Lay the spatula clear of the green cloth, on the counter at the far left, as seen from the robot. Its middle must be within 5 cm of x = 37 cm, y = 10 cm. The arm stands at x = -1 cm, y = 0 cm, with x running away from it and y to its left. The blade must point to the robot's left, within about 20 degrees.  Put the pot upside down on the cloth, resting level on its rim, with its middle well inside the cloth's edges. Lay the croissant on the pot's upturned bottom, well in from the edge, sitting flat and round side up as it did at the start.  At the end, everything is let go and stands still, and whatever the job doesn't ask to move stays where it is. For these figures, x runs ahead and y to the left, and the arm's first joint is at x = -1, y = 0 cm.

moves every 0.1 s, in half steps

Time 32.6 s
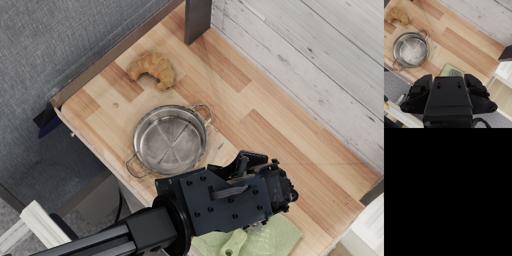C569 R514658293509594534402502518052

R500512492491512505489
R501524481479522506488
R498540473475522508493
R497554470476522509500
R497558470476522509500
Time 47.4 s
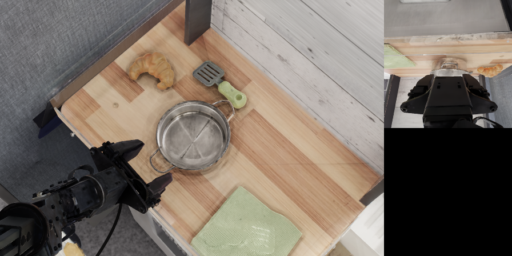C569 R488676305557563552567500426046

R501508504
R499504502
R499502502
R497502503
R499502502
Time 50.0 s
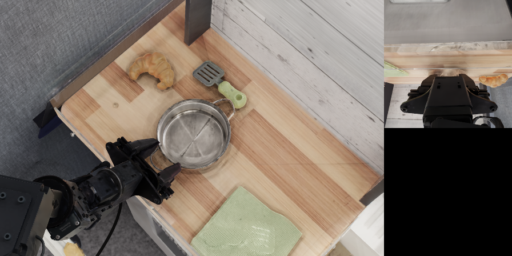C569 R491683309556564553569500427034

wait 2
R499484498504506501490
R499468498507512504490
R500464500515518508490
R499462504526524509490
R499470502528526508490
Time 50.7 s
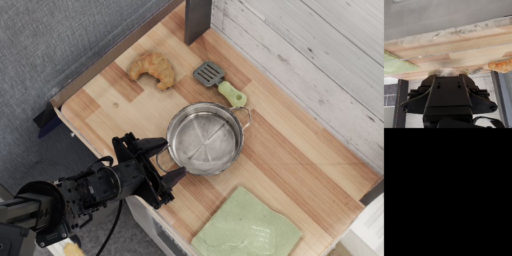C569 R493678307563561548554509417034

R497474503528526508490
R499476504527526506490
R501478504527526506490
R501480502527526506490
R502480501529526506490
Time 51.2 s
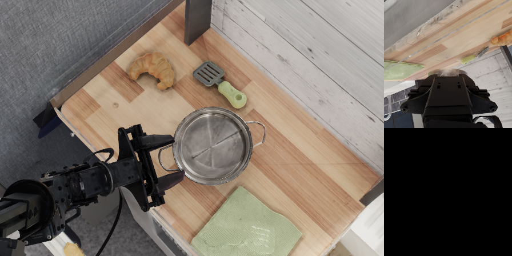C569 R494673306572555542530531410034

R502482501529526506490
R504482501528526504490
R504484501528526504490
R502486501528526504490
R504488499528524504490
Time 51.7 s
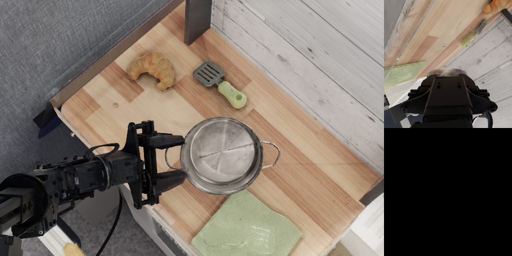C569 R496670305580547536507552415034

R504488499528524504490
R505490496528524504490
R504490499530524501490
R506492498528526502490
R504494499528524502490
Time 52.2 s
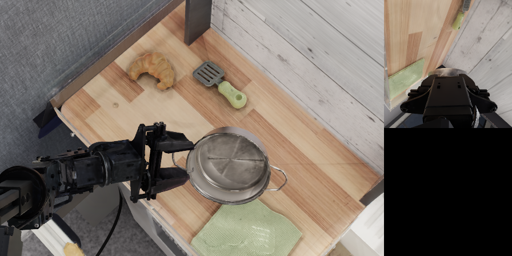C569 R499666303588539527486575436034

R505492496530524501490
R505494496527524500490
R505494496529524500490
R507496496529522500490
R507496496529522498490
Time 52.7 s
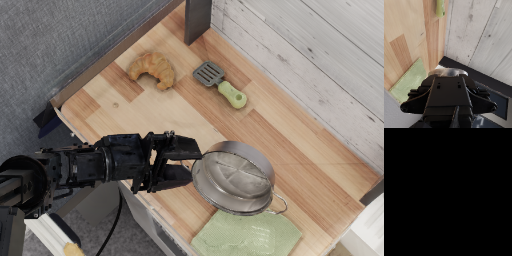C569 R501664301593533516475589463034

R507496496529524498490
R509496495529524498490
R509496495530524497490
R508498493530524495490
R508498493528524496490
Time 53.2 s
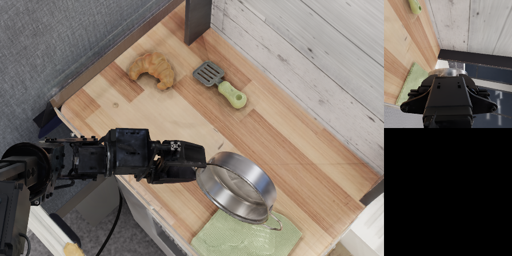C569 R502663300596527504473596495034

R510500493528524496490
R510500493529524493490
R510500491529524491490
R510500491529524491490
R510502493529524491490
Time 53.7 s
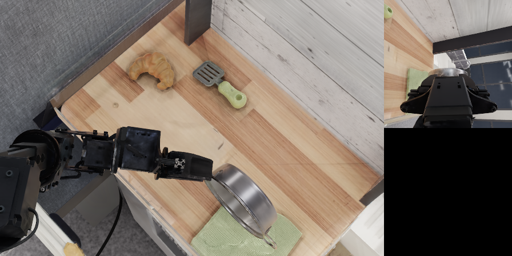C569 R504663298597521491482595526034

R510502493529524491490
R510502493529524491490
R510502491528524489490
R510504491528524487490
R510504493528524487490
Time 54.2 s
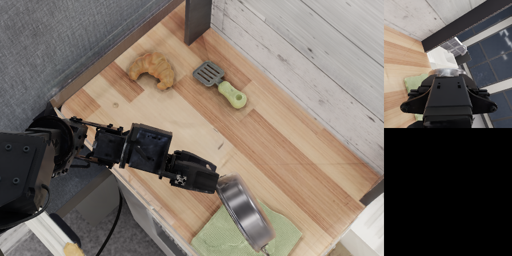C569 R506663296595516475499585553034

R510504493529522487490
R510504493529522485490
R508504491526522484490
R508506493526522484490
R508506493526522484490
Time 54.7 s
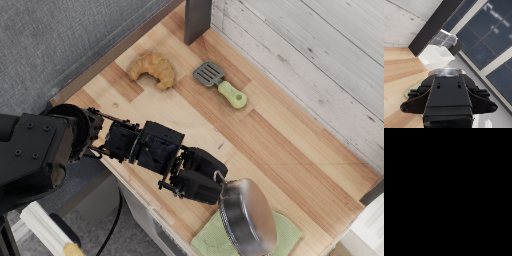C569 R508664294591512461522566571034

R508506493526522482490
R508506493526522482490
R508508493524522482490
R506508492523522480490
R506506494523520478490
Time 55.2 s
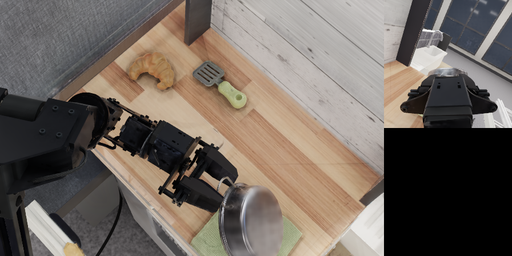C569 R510665293585508448544545578034

R506506494522520477490
R506508494524522476490
R506508494522522477490
R506508494520520477490
R505510494520520475490
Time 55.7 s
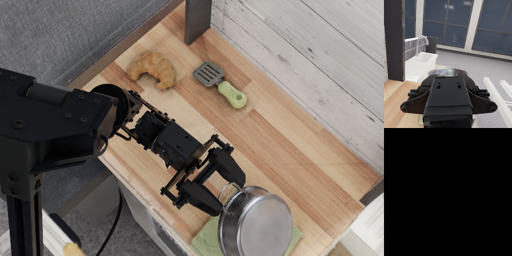C569 R511666291574502433566513574034

R505508494519520473490
R503506497512512484490
R501504498503504497490
hold
hold
R496526507505500503506
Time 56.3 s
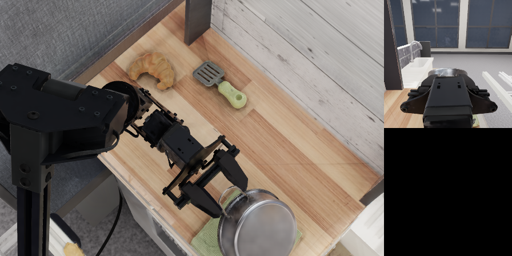C569 R511667291569500428572501569034

R490550514509500508500
R487558519510498514500
R487552519513496515500
R487550519515494516500
R491536513510496512500
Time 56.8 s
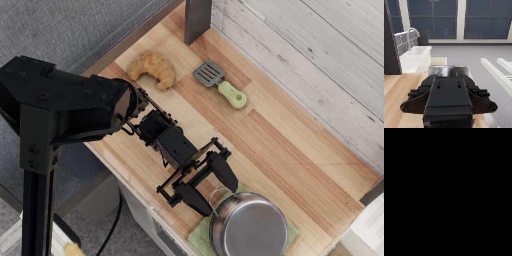C569 R509676293568509427573502568034

R495530510509498510500
R496530507509498510500
R495530506509498510500
R495528506509498508500
R495528506509498508500
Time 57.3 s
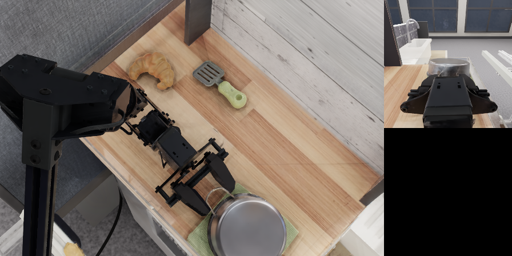C569 R509681294568515428573502569033

R495528506507498508500
R495528504507498508500
R495522506506498506500
R497514505506498505514
R497510503506498505511
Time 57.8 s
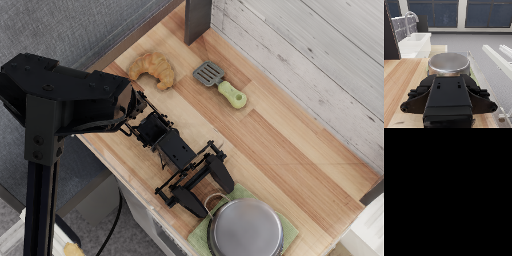C569 R508684294567519428573502569041

R499508502503498503506
R499508502
R499506504
R499506502
hold
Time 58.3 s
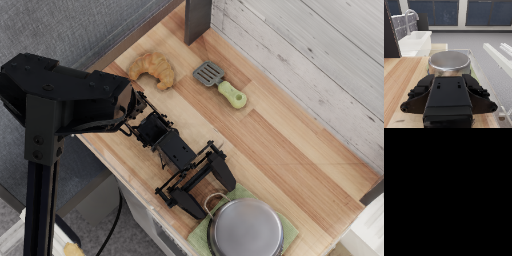C569 R508684294567520429572502569044

hold
hold
hold
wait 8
R488484510
R477466522
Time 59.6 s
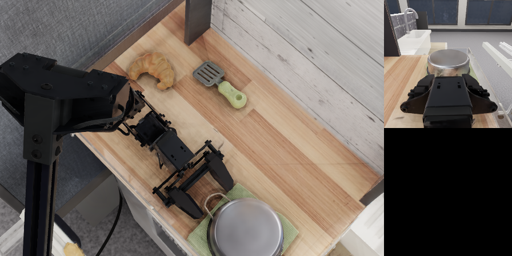C569 R507685295567522429572503569044

R478466536510496512500
R480470544520492523500
R483476547523490528500
R484480549524490530500
R484484549523490528500
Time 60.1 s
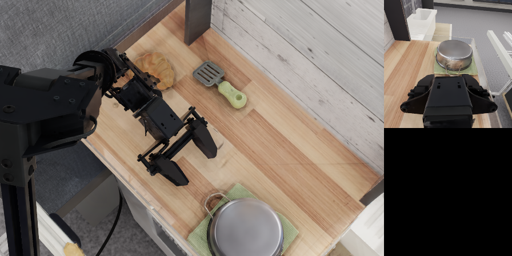C569 R502680305563545437567509573044

R485482548525490528500
R485484548524490530500
R486484550524490530500
R486486550523490528500
R486486550523490528500
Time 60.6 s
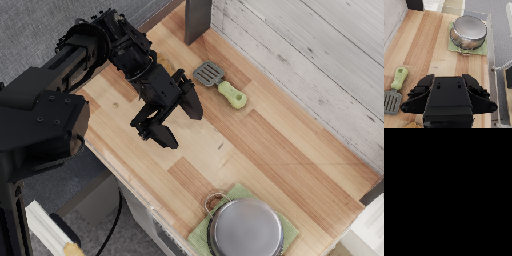C569 R497679318551573453558511581044

R487486548523490528500
R489488547524492530500
R489488547523492528500
R492486548523492528500
R493488546523492528500
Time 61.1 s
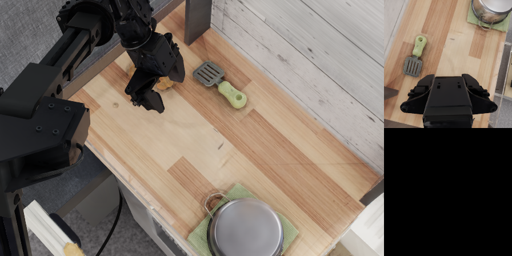C569 R491678331530592473547510588044

R491490547523492528500
R493492546523492528500
R494496542521492527500
R499498525512496517500
R503502518510498514500
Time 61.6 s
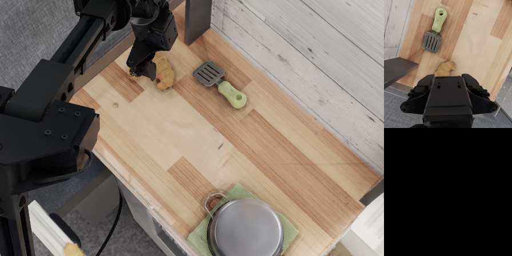C569 R488676341511599492541503591044

R499508519511496515500
R501508518508496514500
R504508513506498513500
R505504509506498506500
R507508502
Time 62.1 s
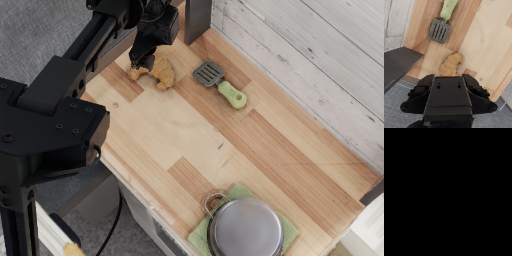C569 R486677345500600500537500593044

R506512498
R505516496
R505516496
R505510494
R505504494
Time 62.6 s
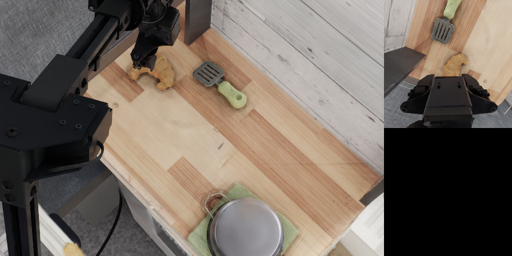C569 R487679346500600502537498593044

R505502494
R505502494
R505502494
R506502494
R503502495
R501500496
hold
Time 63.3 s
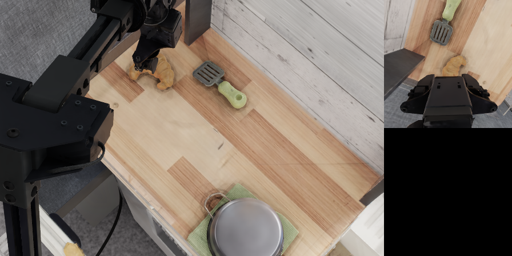C569 R487680346500600501537499593044

hold
hold
R497518497498500501500
R491536497
R491548499
R491550499
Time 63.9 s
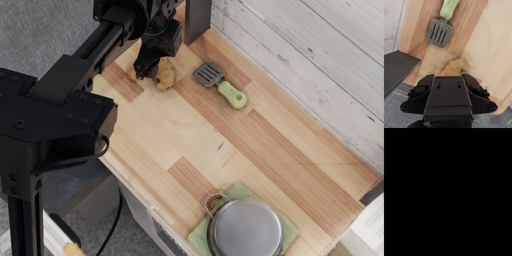C569 R487686345500600501537499593044

R494530500496500501494
R496512499496500501494
R496502501500500500487
R497500503500500500487
R497500503500500500487
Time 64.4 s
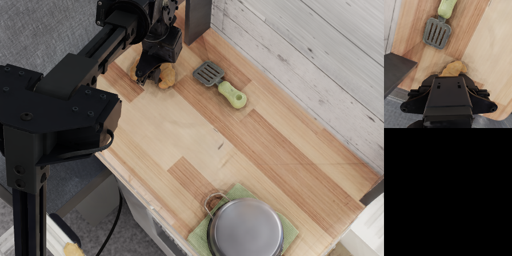C569 R487688345500600500537501593032

R498500501500500500487
R498500501500500500487
R499500502500502500494
R498500501500500500494
R501464498498500501494
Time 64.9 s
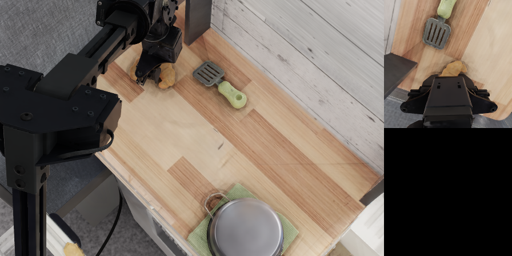C569 R487688345499600499538501593031

R503428497498500501504
R504442499
R504466507
R501490502
R500494500
